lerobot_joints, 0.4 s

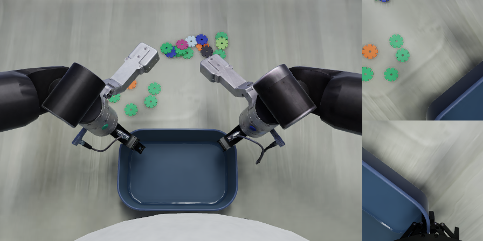R joints 106 43 -124 -109 140 47 -32, 338 -103 96, -2 21 -98, 56 -81 -18, 4. L joints -103 40 122 -108 -140 46 32, 340 112 95, -2 -19 -98, -55 -82 17, 6. Camera 145 -1 860, 30 0 -95, 0 -100 0
{"right_j1.pos": 105.6, "right_j2.pos": 42.7, "right_j3.pos": -123.8, "right_j4.pos": -109.2, "right_j5.pos": 140.5, "right_j6.pos": 46.5, "right_j7.pos": -31.8, "right_grip.pos": 6, "left_j1.pos": -103.1, "left_j2.pos": 40.3, "left_j3.pos": 122.5, "left_j4.pos": -108.0, "left_j5.pos": -140.2, "left_j6.pos": 46.3, "left_j7.pos": 31.9, "left_grip.pos": 8}

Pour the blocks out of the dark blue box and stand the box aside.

{"right_j1.pos": 102.3, "right_j2.pos": 42.6, "right_j3.pos": -125.1, "right_j4.pos": -111.4, "right_j5.pos": 138.3, "right_j6.pos": 42.5, "right_j7.pos": -32.5, "right_grip.pos": 0, "left_j1.pos": -99.8, "left_j2.pos": 41.2, "left_j3.pos": 123.8, "left_j4.pos": -110.5, "left_j5.pos": -137.3, "left_j6.pos": 42.6, "left_j7.pos": 31.9, "left_grip.pos": 0}
